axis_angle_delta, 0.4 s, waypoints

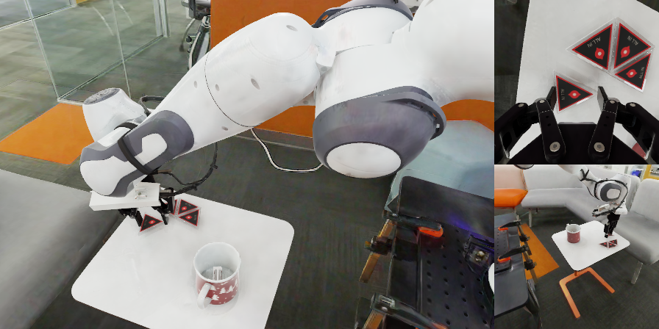R 716 -6 18, -12 -6 -99, -90 -41 14, 61. Camera 312 412 632, 29 -73 -61, -91 -40 5

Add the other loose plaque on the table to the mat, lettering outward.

position: -0.2 -1.5 0.0; rotation: 0.70 0.53 -0.49 0.4; gripper: 2.1
